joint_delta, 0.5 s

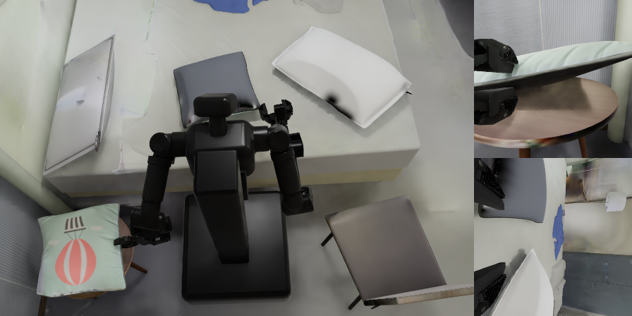R joints 44 -10 -7 -150 -11 24 4, 381 -234 215, 96 13 -24, 14 -99 2, 82. L joints 62 14 2 -89 22 23 77, -231 554 -33, -15 96 -23, 2 -23 -97, 24. Camera -817 -131 1953, 46 4 -89, -3 -100 -6

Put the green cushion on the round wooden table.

L451485481570480477508476
